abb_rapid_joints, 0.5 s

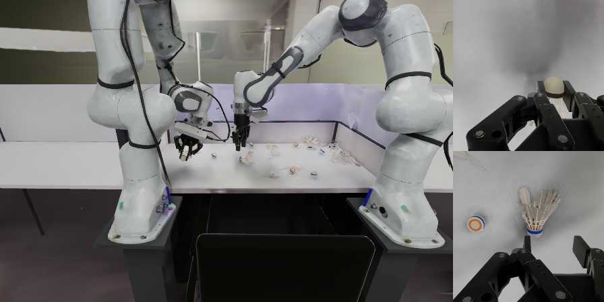R joints 16 31 35 -114 -25 138 5, 384 73 83, 0 1 -100, -88 48 0, 54. L joints -14 -2 -3 -162 37 149 -49, 325 337 55, 0 32 -95, 6 94 32, 26. Camera -612 118 483, 92 2 -39, 2 -100 0
T_ROB_R: MoveAbsJ [16.4,31.1,35.3,-114.3,-25.1,138.4,4.7], vmax, fine, tool0;
T_ROB_R: g_MoveTo 54.5;
T_ROB_L: MoveAbsJ [-14.3,-1.7,-3.0,-161.6,37.4,148.9,-49.1], vmax, fine, tool0;
T_ROB_L: g_MoveTo 26.0;

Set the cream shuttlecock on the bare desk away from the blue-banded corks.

T_ROB_R: MoveAbsJ [18.0,35.7,32.8,-110.5,-27.4,138.0,4.7], vmax, fine, tool0;
T_ROB_R: g_MoveTo 54.4;
T_ROB_L: MoveAbsJ [-14.0,-3.6,-2.9,-162.3,38.1,147.1,-50.6], vmax, fine, tool0;
T_ROB_L: g_MoveTo 0.2;
